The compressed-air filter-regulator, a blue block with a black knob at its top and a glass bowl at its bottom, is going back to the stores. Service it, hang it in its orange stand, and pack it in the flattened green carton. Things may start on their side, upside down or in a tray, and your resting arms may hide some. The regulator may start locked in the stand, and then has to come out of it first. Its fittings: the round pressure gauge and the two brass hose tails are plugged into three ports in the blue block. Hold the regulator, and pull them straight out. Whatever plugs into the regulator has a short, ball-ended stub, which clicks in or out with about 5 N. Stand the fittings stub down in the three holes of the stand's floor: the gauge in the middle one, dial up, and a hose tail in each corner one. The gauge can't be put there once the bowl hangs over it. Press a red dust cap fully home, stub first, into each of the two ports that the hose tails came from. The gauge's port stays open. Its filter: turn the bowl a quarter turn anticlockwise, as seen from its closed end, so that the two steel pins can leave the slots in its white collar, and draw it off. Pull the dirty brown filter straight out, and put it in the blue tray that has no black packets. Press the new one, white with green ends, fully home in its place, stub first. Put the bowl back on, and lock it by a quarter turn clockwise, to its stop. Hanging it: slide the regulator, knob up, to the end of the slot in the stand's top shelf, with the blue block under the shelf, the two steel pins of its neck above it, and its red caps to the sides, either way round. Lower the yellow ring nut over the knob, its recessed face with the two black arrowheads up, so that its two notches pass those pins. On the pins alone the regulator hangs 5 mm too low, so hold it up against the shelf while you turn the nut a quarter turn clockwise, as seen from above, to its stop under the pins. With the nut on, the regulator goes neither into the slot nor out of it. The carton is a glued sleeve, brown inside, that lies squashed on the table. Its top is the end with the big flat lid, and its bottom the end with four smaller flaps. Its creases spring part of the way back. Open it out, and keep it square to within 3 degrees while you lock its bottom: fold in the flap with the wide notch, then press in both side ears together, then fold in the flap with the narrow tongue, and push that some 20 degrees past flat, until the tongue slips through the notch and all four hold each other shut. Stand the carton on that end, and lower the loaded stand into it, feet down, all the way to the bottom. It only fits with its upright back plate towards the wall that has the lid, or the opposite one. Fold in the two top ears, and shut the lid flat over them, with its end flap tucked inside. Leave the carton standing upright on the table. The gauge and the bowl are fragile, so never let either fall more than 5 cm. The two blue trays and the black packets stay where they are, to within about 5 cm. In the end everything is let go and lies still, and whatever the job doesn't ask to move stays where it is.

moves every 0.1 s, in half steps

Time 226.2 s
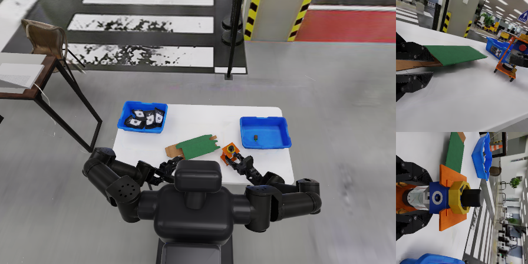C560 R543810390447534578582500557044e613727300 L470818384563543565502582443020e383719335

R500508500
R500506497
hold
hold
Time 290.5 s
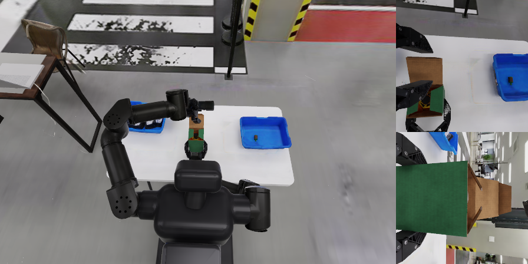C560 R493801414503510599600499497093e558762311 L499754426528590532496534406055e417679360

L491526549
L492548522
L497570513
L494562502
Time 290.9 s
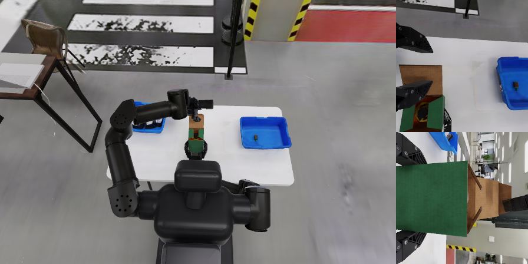C560 R493801414503510599600499497093e558762311 L498762432528591532497534406055e419683361

L493542488
L496532483
L494518461
L494496448
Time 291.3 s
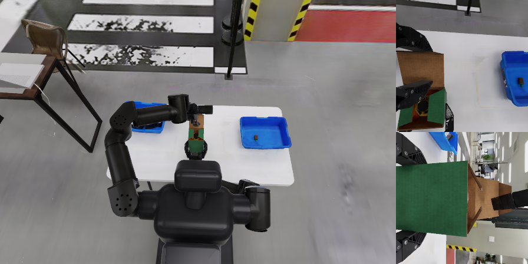C560 R493801414503510599600499497093e558762311 L497766427526591533497535406056e418685361

L501478438
L499484426
L500500418
L500506428
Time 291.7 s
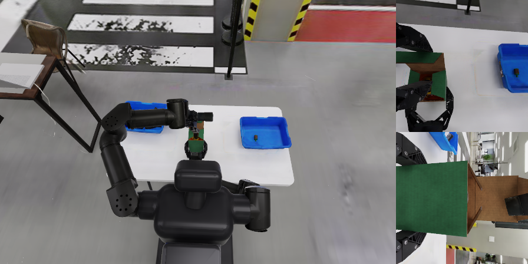C560 R493801413503510599600499497093e558762311 L497764413526591532497534406056e413684359

L502510442
L501522448
L499532452e492514499
L500528462e496506498
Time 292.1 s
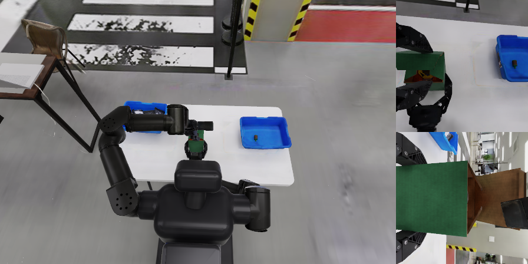C560 R493801413503510599600499497093e558762311 L497767403527591532497535406056e410686359

L496492480
L494462487
L498450510502500499466
L499454527502500499466
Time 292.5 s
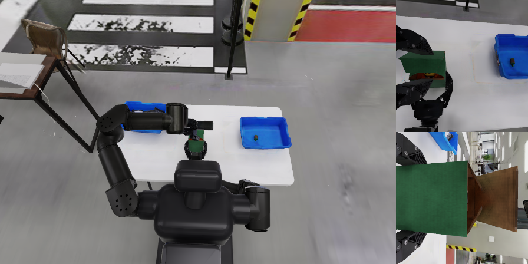C560 R493801413503510599600499497093e558762311 L497761402527591531496533406041e410682358

L498476523503498500474e503474497
L498496510501498502490e504484499
L495510497
L496508498
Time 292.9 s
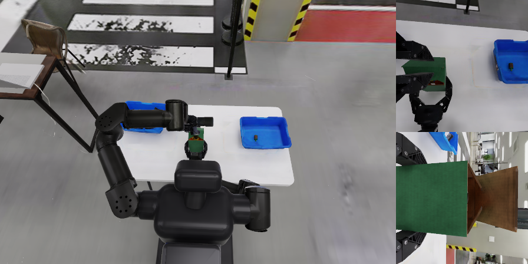C560 R493801413503510599600499497093e558762311 L497758404527591532497534406023e410679358

L497508497
L496508498
L497506500
hold
hold
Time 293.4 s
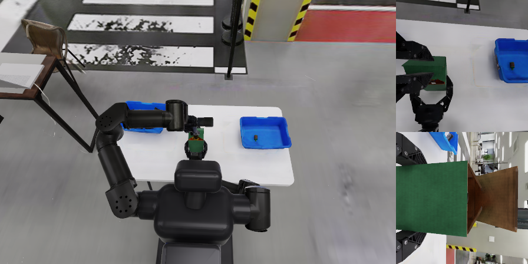C560 R493801413503510599600499497093e558762311 L496759404526591532497534406023e410680358

hold
L501514494
L498526488502502499500
L499534480
L496532483
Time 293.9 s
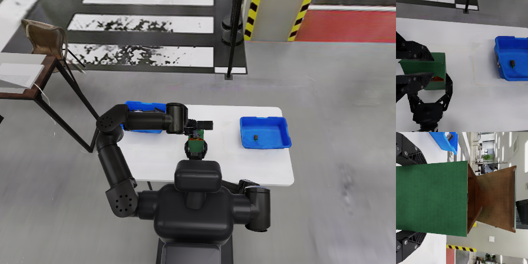C560 R493801413503510599600499497093e558762311 L497763402527590533496535406023e410682358

L496530485500500500505
L495530491500498500505
L495528497498498501507
L496528498497500500505e501504502
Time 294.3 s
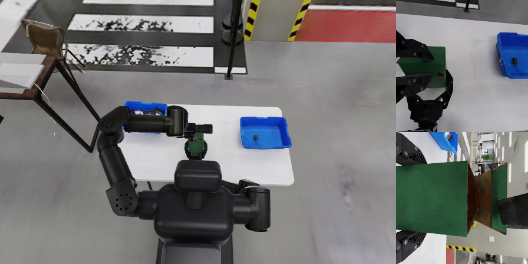C560 R493801413503510599600499497093e558762311 L497769400528590533497535406029e409685358

L499522511
L495518519
L495516517
L496516508
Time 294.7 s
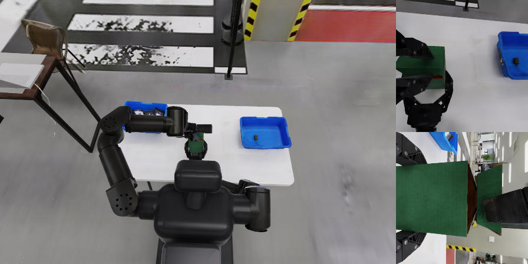C560 R493801413503510599600499497093e558762311 L497772402528590532497535406031e410686359

L497518503
L497520503
L498514501
L498506501
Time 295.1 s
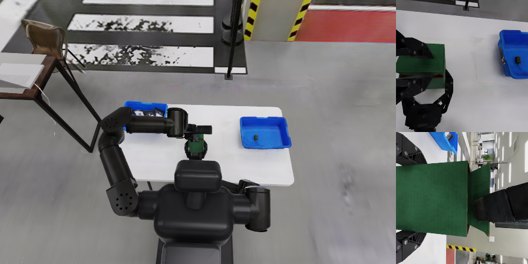C560 R493801413503510599600499497093e558762311 L497774403528590532497535406031e410687359

L496504493
L497506484
L497506477
L499504477
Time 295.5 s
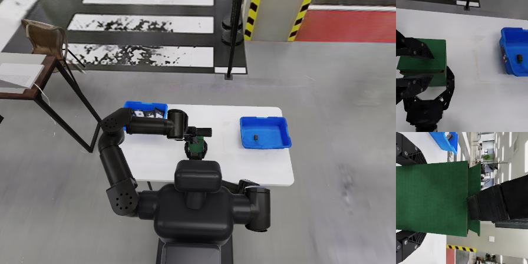C560 R493801413503510599600499497093e558762311 L496776400527591533496535406031e410688359

L502508483
L503512487
L501516492
L502518496
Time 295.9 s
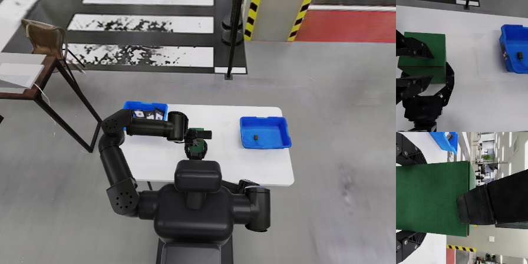C560 R493801413503510599600499497093e558762311 L496778398528590533497535407031e409690359

L500512497
L496512495
L495486494
L496460493
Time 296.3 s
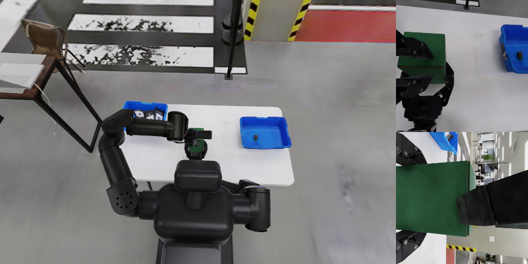C560 R493801413503510599600499497093e558762311 L496778397527591532496534406032e409689359

L496432501
L500414513
L491404520
L487396526
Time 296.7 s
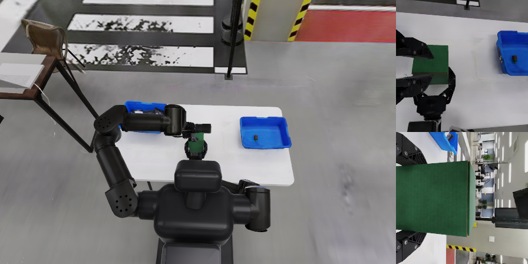C560 R493801413503510599600499497093e558762311 L494762398527591531496533406032e407681357

L492430522
L500470513
L501494502
L501496502
L501496502
L501496502
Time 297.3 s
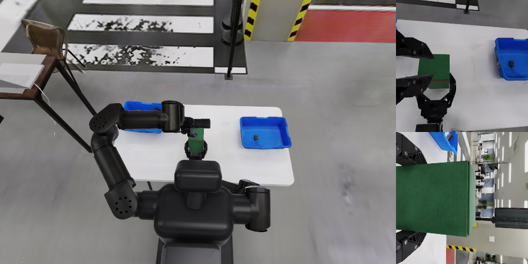C560 R493801413503510599600499497093e558762311 L493756401527591532497535406032e406677356

hold
hold
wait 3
R498498501
R498498501500500500514
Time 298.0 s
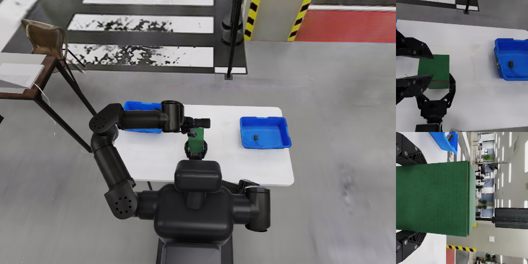C560 R493801413503510599600499497093e558762311 L493756401528590532497535406032e406677356

R500500500500500500512
R500498500500500500510
R498492501503500500506
R497492503
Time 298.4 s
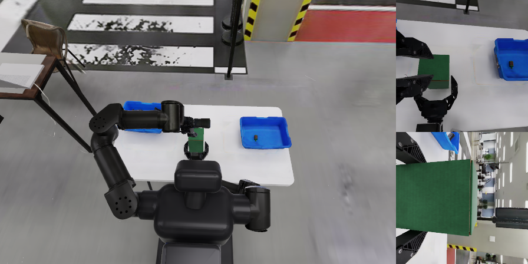C560 R493802413503510599600499497104e558762311 L493756401528590532497535406032e406677356

R497494503
R498494501
R498496501
hold
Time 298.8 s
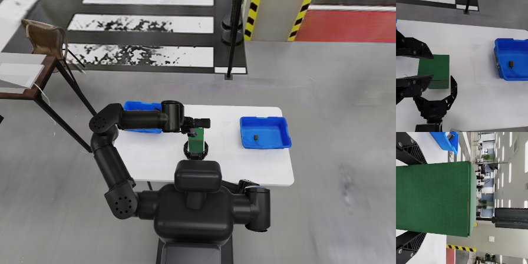C560 R493802413503510599600499497104e558762310 L493756401528590532497535406032e406677356

hold
R500496474
R498494447
R496502457
R495502463
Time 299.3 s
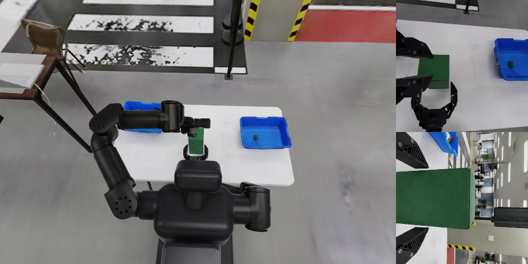C560 R493800407504509600600499496104e560763308 L493756401528590532497535406032e406677356

R498498460
R495502455
R496504473
R498502478
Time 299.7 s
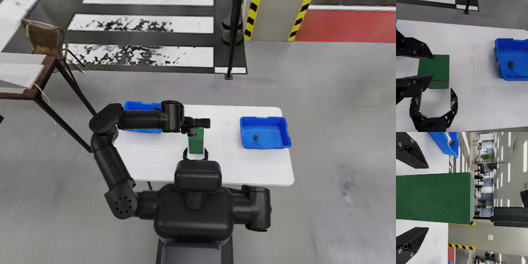C560 R493800401504509600600499496104e562764305 L493756401528590532497535406032e406677356

R499502477
R498502476
R498502478
R498502481
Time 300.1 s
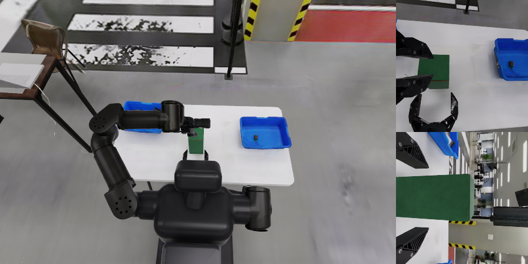C560 R493799397504509600600499496104e563764303 L493756401528590532497535406032e406677356

R498504481
R498504481e502506477
R497502484e502506477
R502504490
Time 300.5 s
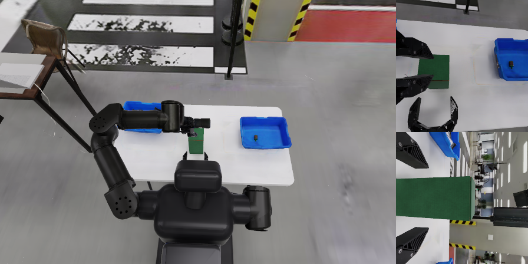C560 R492799394503509600600499497104e564764301 L493756401528590532497535406032e406677356

hold
hold
hold
hold
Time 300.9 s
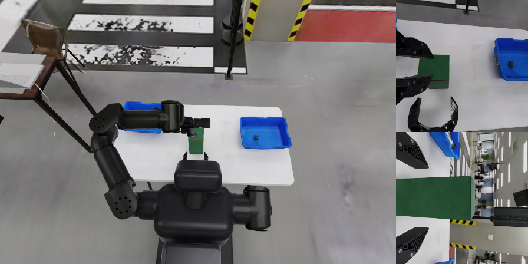C560 R492799394504509599600499497104e564764300 L493756401528590533497535406032e406677356

hold
hold
hold
hold
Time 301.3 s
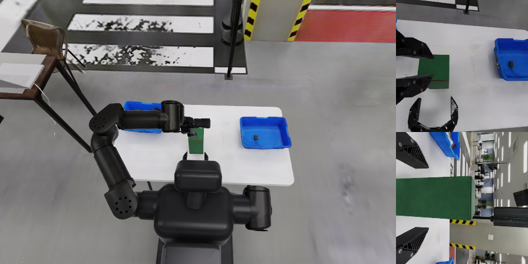C560 R492799394503509599600499497104e564764300 L493756401528590533497535406032e406677356

hold
hold
hold
hold
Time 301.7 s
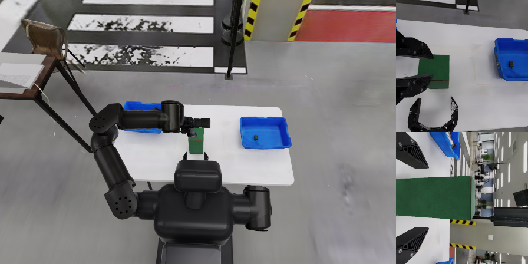C560 R492799394503509599600499497104e564764300 L493756401528590533497535406032e406677356

done
